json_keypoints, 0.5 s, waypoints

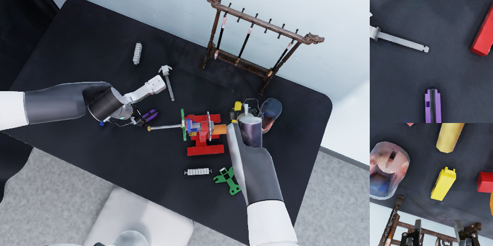R 651 -143 110, 48 15 -86, -49 86 -13, 49. L 474 169 73, 23 -12 -97, -47 -88 0, 39. Camera 321 -96 1029, 21 11 -97, 48 -88 0
{"right": {"points": [593.2, -160.2, 213.8, 667.8, -172.2, 114.5, 634.1, -112.9, 105.8]}, "left": {"points": [446.4, 183.4, 189.0, 459.8, 142.4, 73.2, 487.4, 194.7, 72.9]}}

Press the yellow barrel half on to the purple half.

{"right": {"points": [593.8, -151.8, 159.1, 660.2, -169.6, 54.8, 641.2, -102.9, 54.3]}, "left": {"points": [446.1, 183.5, 188.7, 459.1, 141.6, 72.9, 487.4, 195.4, 72.6]}}
